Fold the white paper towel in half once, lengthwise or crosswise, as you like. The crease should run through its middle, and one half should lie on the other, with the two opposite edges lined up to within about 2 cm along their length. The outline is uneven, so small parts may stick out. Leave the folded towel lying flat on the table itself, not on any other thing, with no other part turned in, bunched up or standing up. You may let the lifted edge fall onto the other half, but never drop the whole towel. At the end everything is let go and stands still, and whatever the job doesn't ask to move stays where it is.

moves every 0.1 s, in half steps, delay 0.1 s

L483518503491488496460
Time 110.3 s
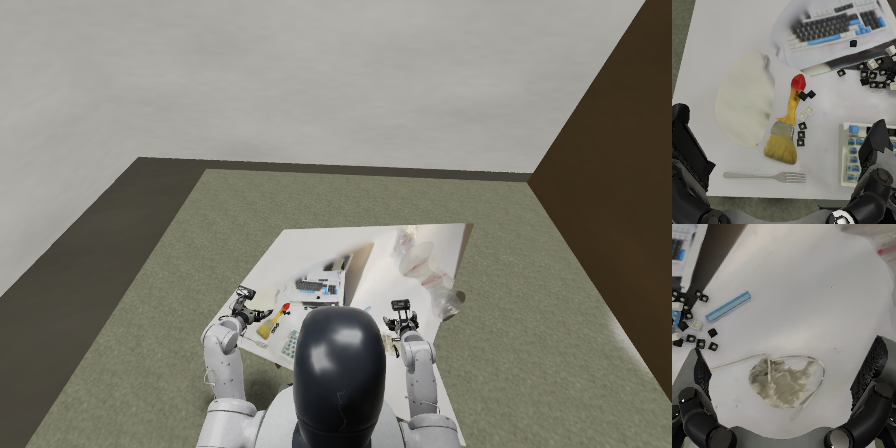C546 R568778380496558581600496508121e571773256 L421773388528557577594501466121e428769272

L466534506479476492460
L465540508476474491460
L467538509479474492460e485496522
L467540509477474492460e478496518
L468542507477476493464
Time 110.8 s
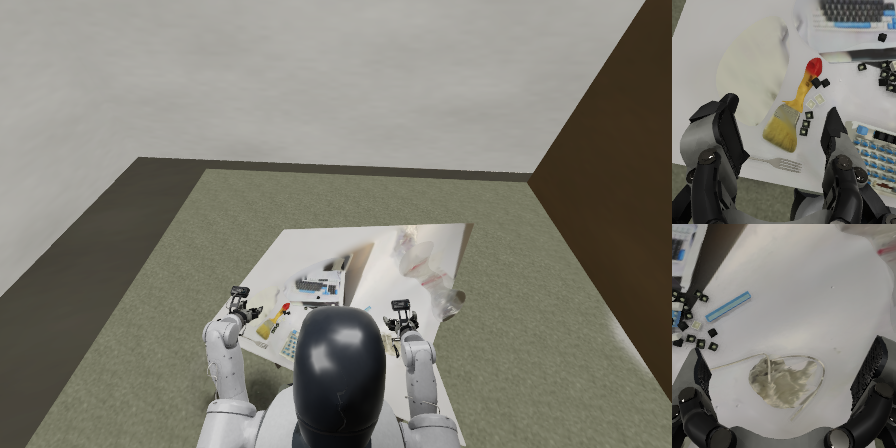C546 R568778380496558581600496508121e571773256 L412783389515571569599488490046e427769278

L472540509477474492480
L474542508477474492492
L479542508477474492500e481492526
L480542506477474492500e475490526
L478542505477476493500
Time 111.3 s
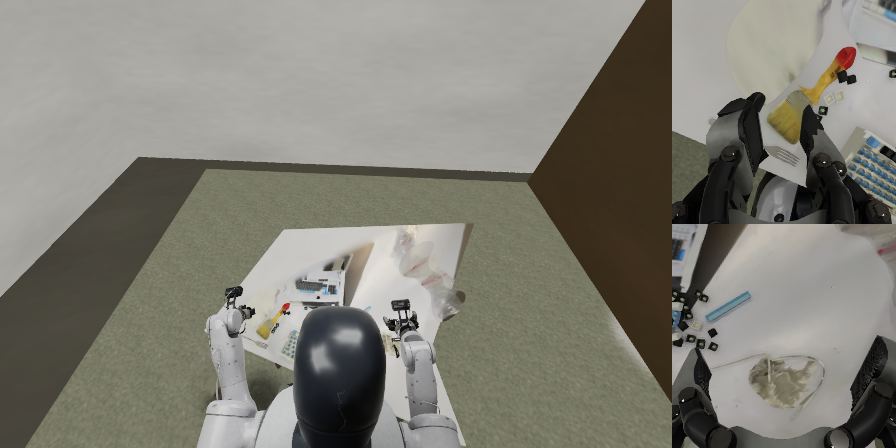C546 R568778380496558581600496508121e571773256 L405795390505583555597482519026e425767285

L480542506477474492500
L483542508477474492500
L484544506477474492500e483486536
L488544506477476492500e478484536
L484544501477476493500
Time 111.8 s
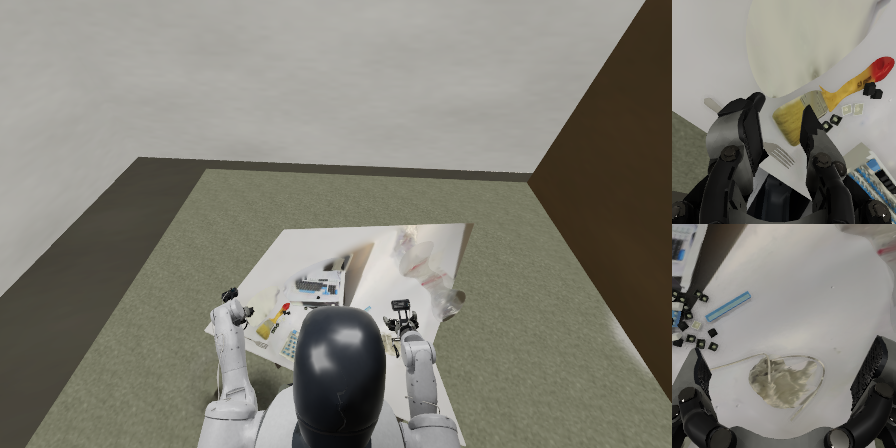C546 R568778380496558581600496508121e571773256 L401807391501593537587481546026e423764295

L489544504477474492500
L491544505477474492500
L494540504477476492500
L495534502481480493500
L495526502486484496500e484480528
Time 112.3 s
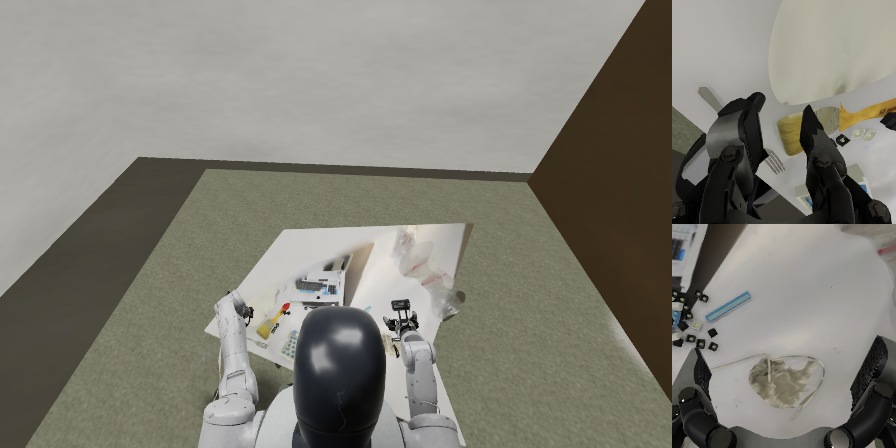C546 R568778380496558581600496508121e571773256 L399818391502598517573487567026e422759305

L496514503493492497500e482488514
L495510502494494499500
L497512501492492498500
L497514501492492498500
L496512503494492499500
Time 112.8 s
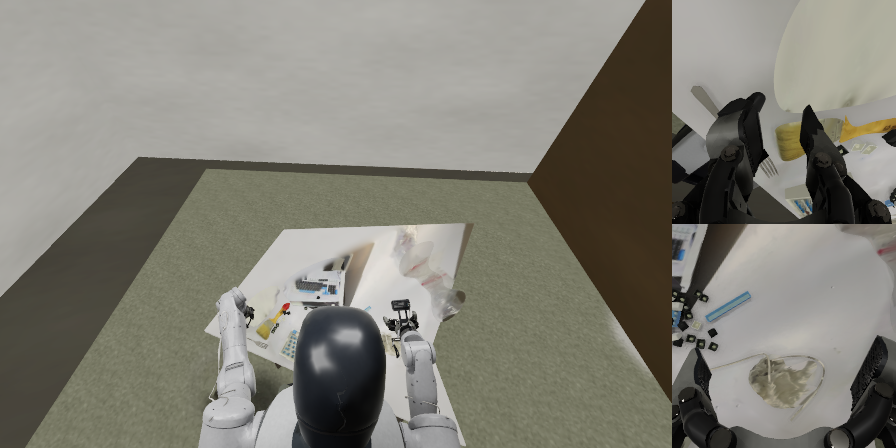C546 R568778380496558581600496508121e571773256 L399822391504599510567490574026e420756309

L496510503495492497500
L497512501495492497500
L497508501496494498500
L497504501e487492505
L496500503e486494502
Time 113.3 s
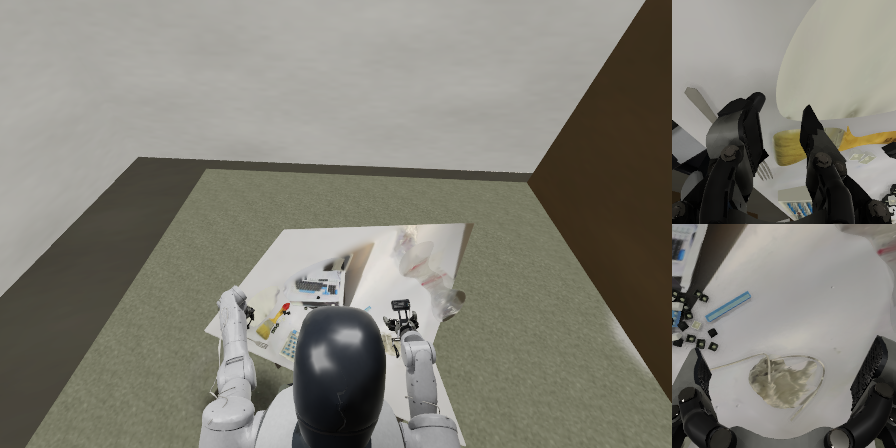C546 R568778380496558581600496508121e571773256 L399825391506600507563491578026e420754312

L494500499
hold
hold
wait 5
L500506500
L500510500497498501500
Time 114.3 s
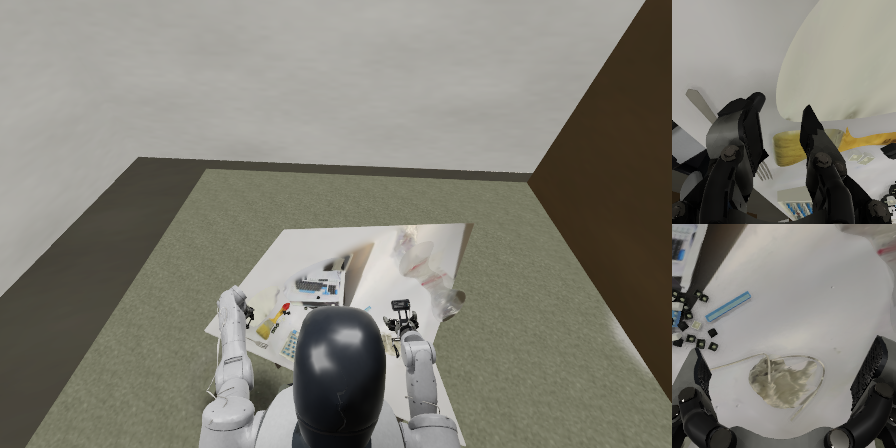C546 R568778380496558581600496508121e571773256 L398825391504600507563492578026e418753313

L503512499
L504510502
L504512500
L506510501
L506510501
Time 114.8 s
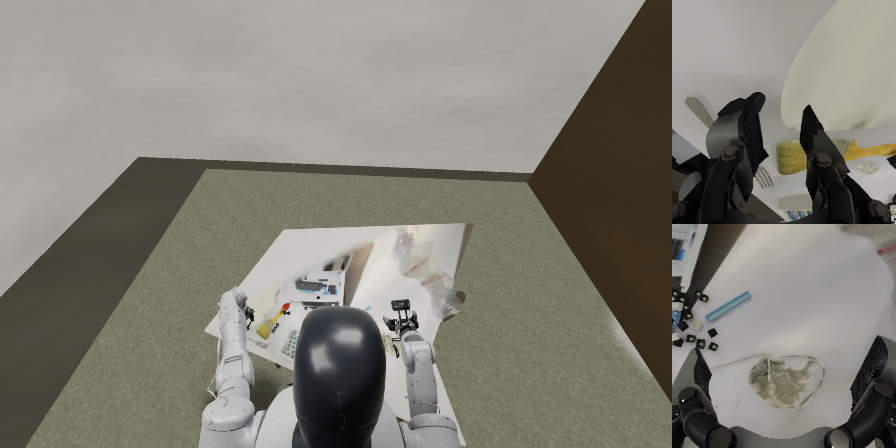C546 R568778380496558581600496508121e571773256 L398828390504600505562494578026e418753313

L505510503
L507508503e491496500
L506506505e489496499
L496506498
L500500500
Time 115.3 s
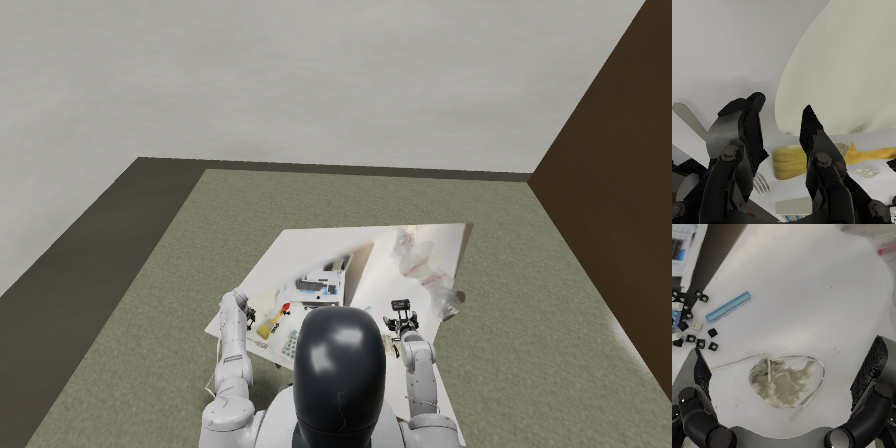C546 R568778380496558581600496508121e571773256 L399830391505600506562493578026e418752313

L500500500
hold
hold
L500500500500500500474
L500500500500500500474
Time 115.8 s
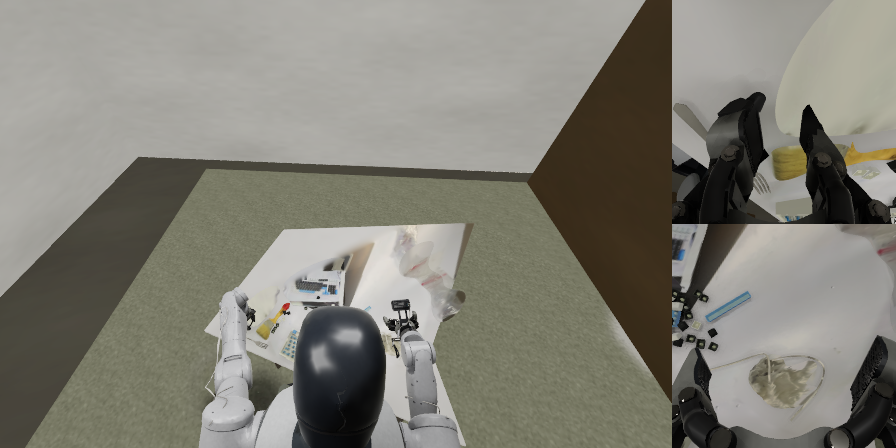C546 R568778380496558581600496508121e571773256 L399830391504600505562493578014e417752314

L500500500500500500486
L500500500500500500493
L500500500501500498492
L500500500501500498493
hold
hold
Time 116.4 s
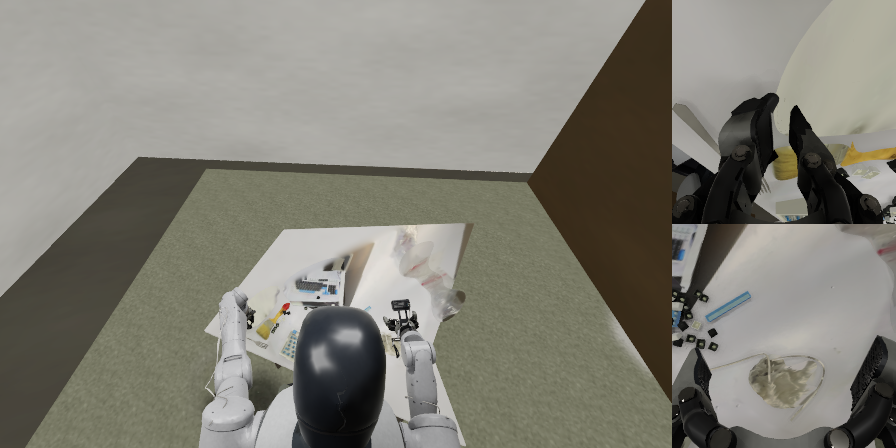C546 R568778380496558581600496508121e571773256 L399830391505600506562493578008e417752313

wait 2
L496482498503500495492
L494466495503500488492
L486438496508496479492
L486418498512492475492
L483410508516488475492
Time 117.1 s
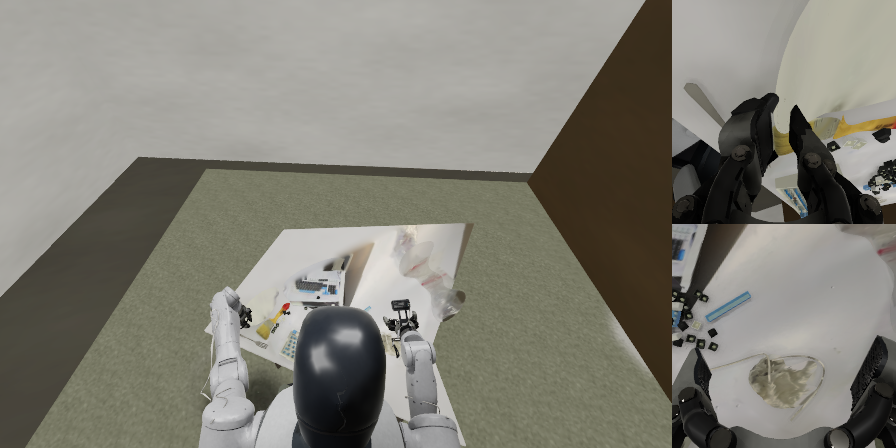C546 R568778380496558581600496508121e571773256 L399818391521597513556477579008e412752310

L482416505516490481492
L504424524518488480492
L512430539518486482492
L528450553516484485492e498492510
L536466564514486489492e506490520
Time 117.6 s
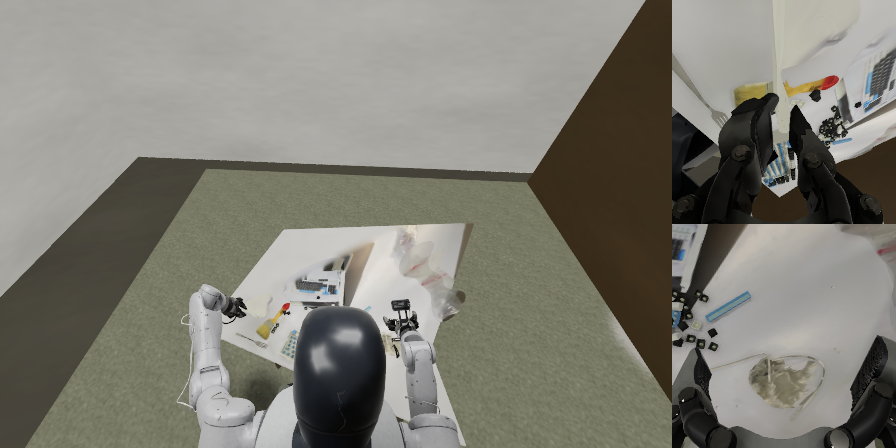C546 R568778380496558581600496508121e571773256 L400799399535589531540456581008e402750305

L526482548507492494492
L531494550509492495492
L538504560512490494492
L538504551508492493492
L532512549509492495492
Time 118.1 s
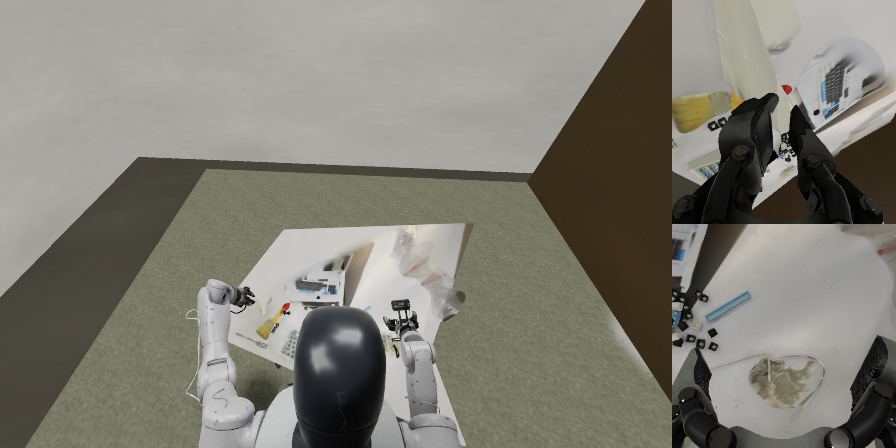C546 R568778380496558581600496508121e571773256 L407799412535585540532449580008e407749311

L533524556512492497492
L537526544509494495492
L530528539508494497492
L524532538509492500492
L527534531507494499492
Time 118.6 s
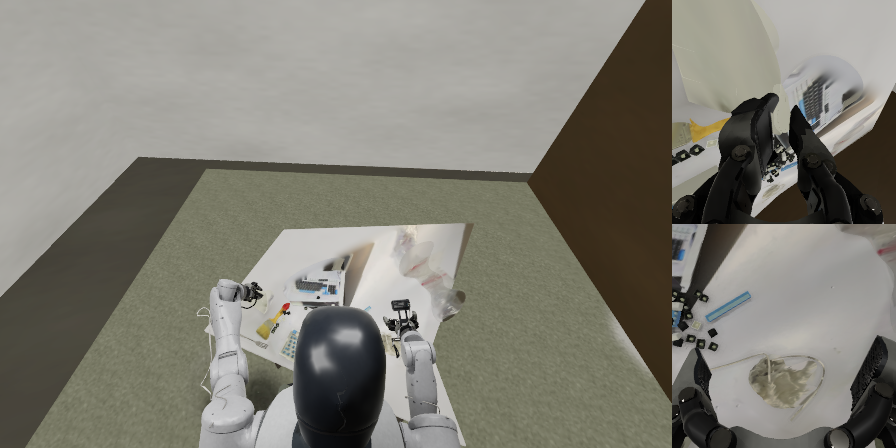C546 R568778380496558581600496508121e571773256 L412806423531581550526442577008e415749316

L521522521505496498492
L515518516505496498492
L513518515
L514518513503498499492
L512512512
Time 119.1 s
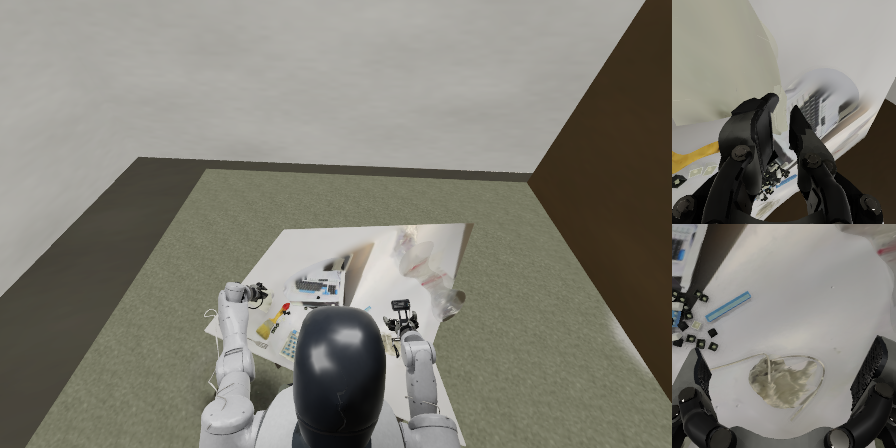C546 R568778380496558581600496508121e571773256 L415812427530578555524439575008e419749318

L511510510502500501492
L511508510504498502492
L511508510
L512512508
L508508506503500499492
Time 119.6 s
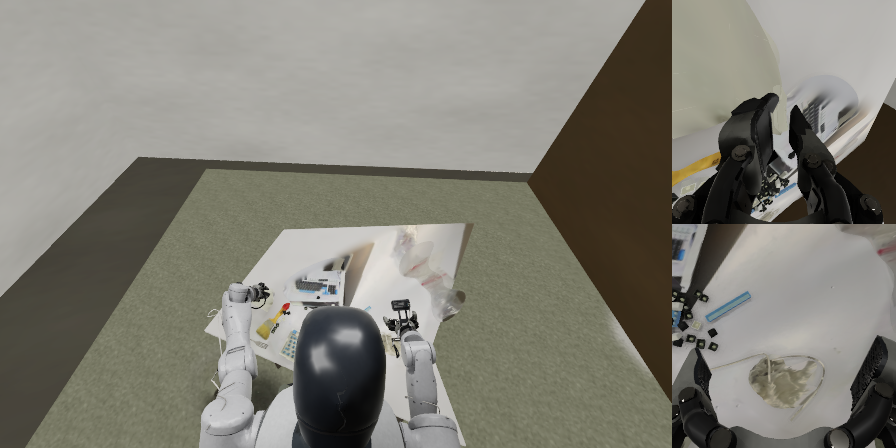C546 R568778380496558581600496508121e571773256 L416815429528578556524438574008e421748319

L508500506
L505500503
L504500500
L504500502
L504500502
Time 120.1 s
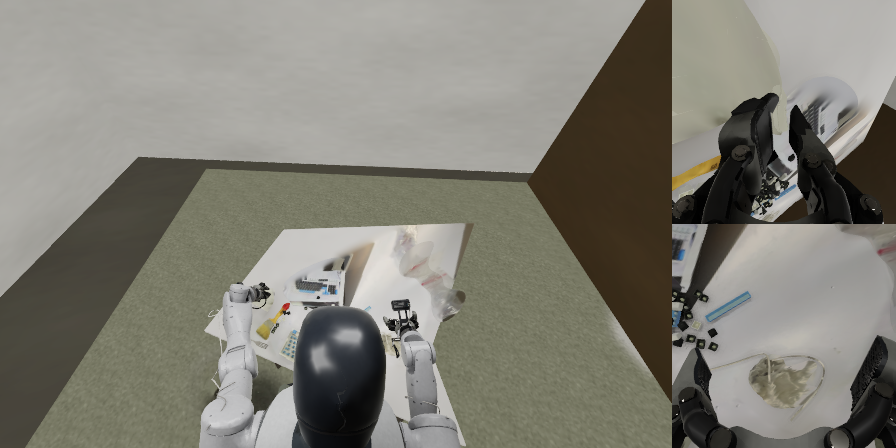C546 R568778380496558581600496508121e571773256 L416816429528577557523437574008e421748320

L504498502
L504496502
hold
hold
hold
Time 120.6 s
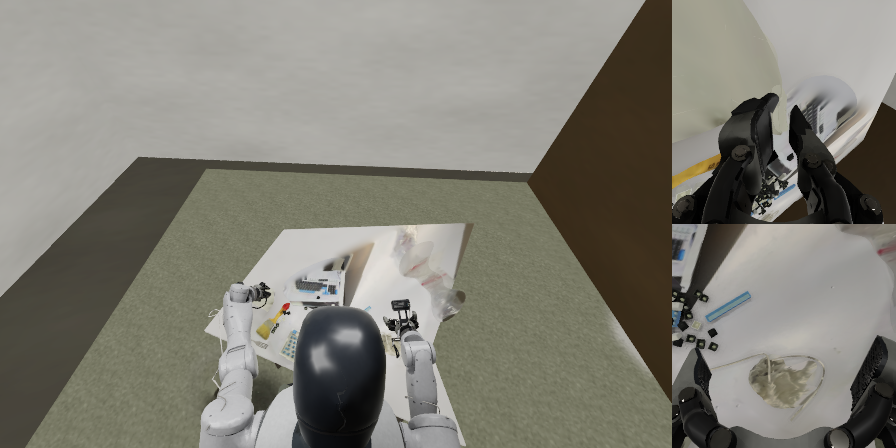C546 R568778380496558581600496508121e571773256 L417815430528577558523436573008e421748320

hold
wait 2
L500502500500500500517
L500500500500500500517
L499500502500500500514
hold
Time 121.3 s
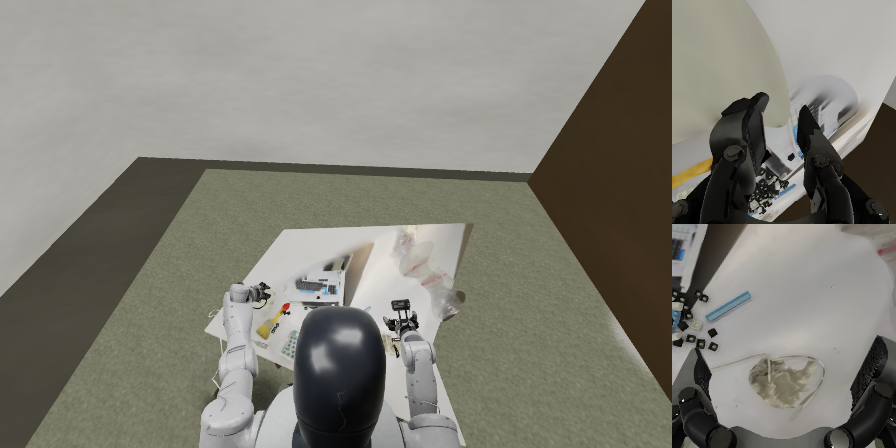C546 R568778380496558581600496508121e571773256 L417816429528577557523437574022e421748320

hold
L499496502
hold
L497484496500500500535
L496468494498500499535
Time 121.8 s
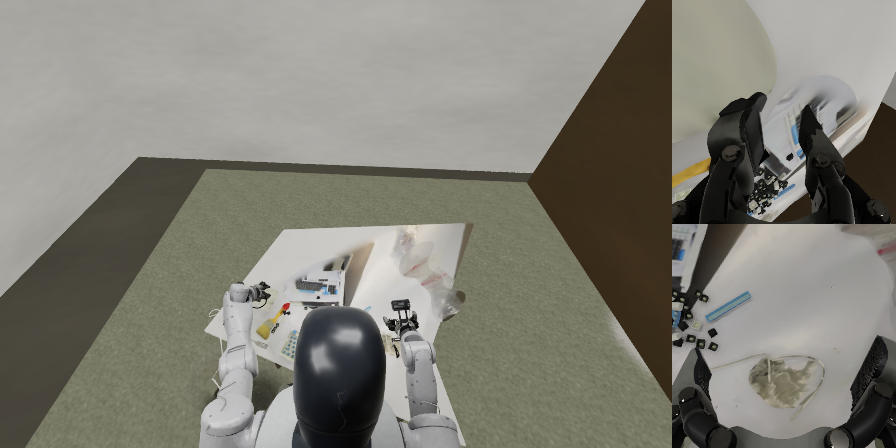C546 R568778380496558581600496508121e571773256 L417814429529577557523437574037e421749318

L487442481500500500522
L479428466501500503505
L463434447
L460446435
L470474457
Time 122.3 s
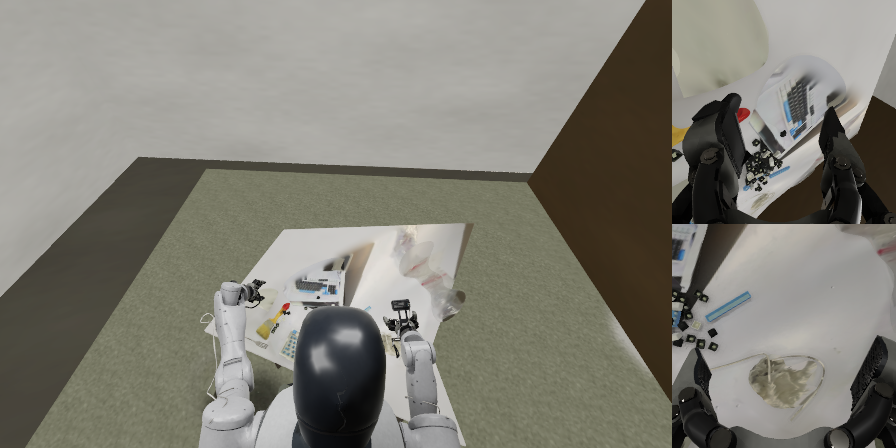C546 R568778380496558581600496508121e571773256 L412799419529577557523437574059e418754310

L487494485
hold
hold
hold
hold
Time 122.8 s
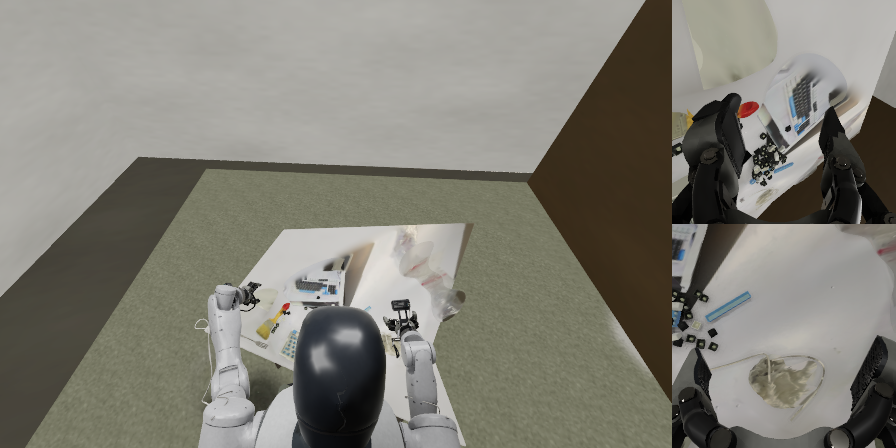C546 R568778380496558581600496508121e571773256 L410798418528577557523437574059e416756306

hold
hold
hold
hold
hold
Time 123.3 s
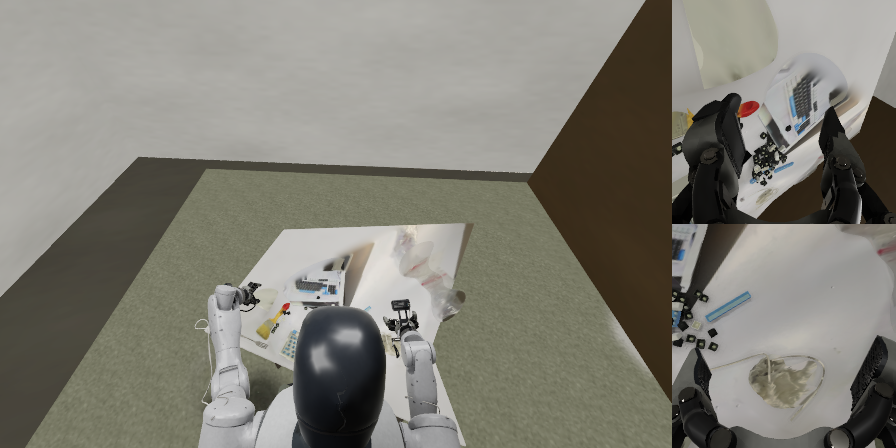C546 R568778380496558581600496508121e571773256 L410798417528577557523437574059e416756306

hold
hold
hold
hold
hold
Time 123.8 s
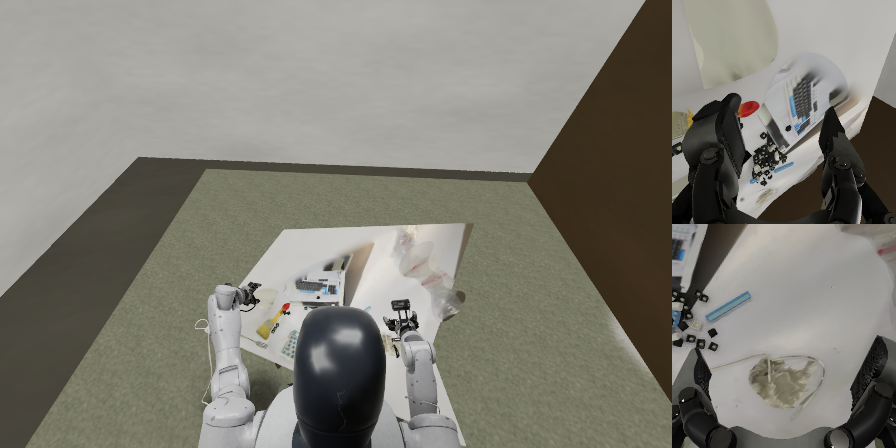C546 R568778380496558581600496508121e571773256 L410798417528577557523437574059e416756306

hold
hold
hold
hold
hold
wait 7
done
